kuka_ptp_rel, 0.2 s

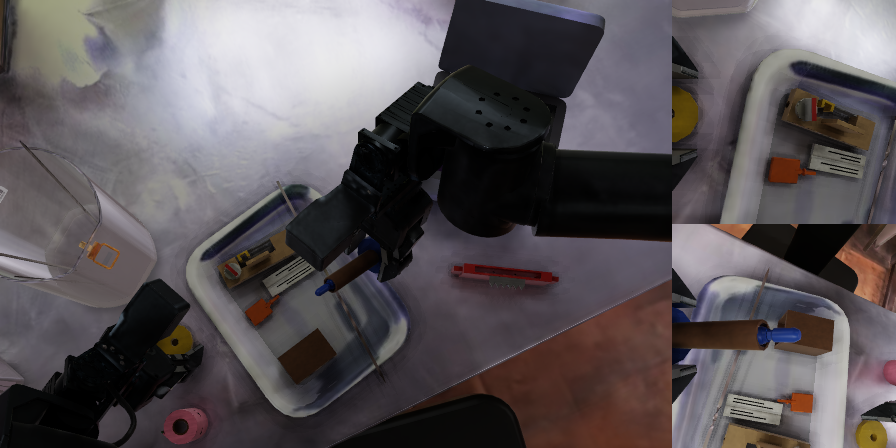R joints -50 -33 78 -102 7 33 81, 335 -51 102, -35 20 -91, 82 53 -20, 43. L joints 13 41 -23 -123 -5 57 -40, 310 196 18, 25 -39 -88, -84 -54 0, 51. Camera 206 25 1006, 19 -5 -98, -26 -97 0

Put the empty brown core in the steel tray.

R: GRIP(0.0)
L: PTP_REL {A1 0.06, A2 1.04, A3 1.12, A4 -3.94, A5 0.41, A6 3.61, A7 -1.33}
L: GRIP(56.9)
